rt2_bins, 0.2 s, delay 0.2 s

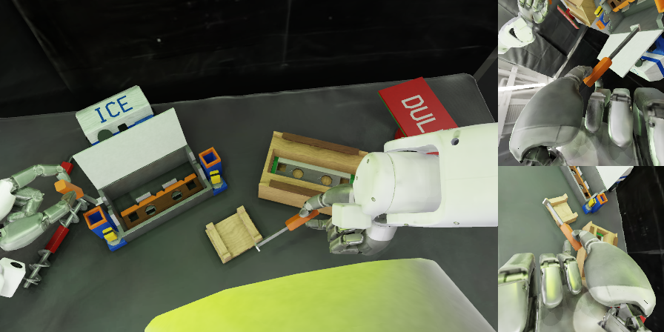R 372 -93 126, 23 81 -54, 50 38 78, 14, tips -43 -83 196, -42 -103 195, -25 -78 96, -5 -80 91, 14 -87 81. L 459 287 201, 35 -84 -42, 93 35 8, 14, tips -43 83 193, -43 105 193, -26 76 99, -5 79 94, 13 84 83. Camera 167 43 784, 44 -7 -90, -16 -99 0

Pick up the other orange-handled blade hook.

0 135 130 134 122 109 149 255 128 128 128 128 128 128 128 128 128 128 128 128 128 128 128 128 128 128 128 128 128 255 128 128 128 128 128 128 128 128 128 128 128 128 128 128 128
